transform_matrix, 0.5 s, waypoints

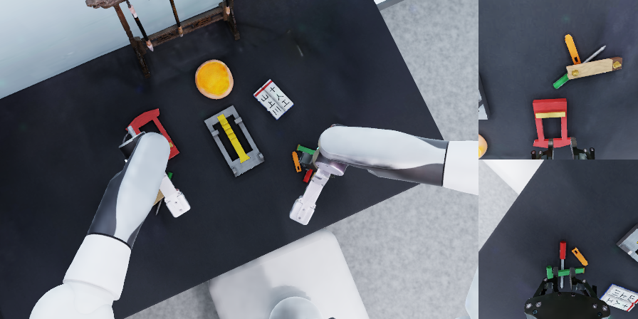R 383 -148 82, -3 4 -100, 71 71 1, 19. L 571 214 78, 25 6 -97, -22 98 0, 29. Camera 332 64 1274, 11 -4 -99, -34 -94 0
right matrix: -0.705 0.708 -0.032 0.383 0.707 0.706 0.044 -0.148 0.054 0.008 -0.999 0.082; gripper: 0.019
left matrix: -0.943 -0.222 0.249 0.571 -0.213 0.975 0.062 0.214 -0.257 0.005 -0.967 0.078; gripper: 0.029

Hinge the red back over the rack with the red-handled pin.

right matrix: -0.717 0.697 -0.025 0.382 0.696 0.717 0.027 -0.148 0.037 0.002 -0.999 0.082; gripper: 0.018
left matrix: -0.942 -0.223 0.252 0.575 -0.215 0.975 0.062 0.224 -0.259 0.005 -0.966 0.081; gripper: 0.030
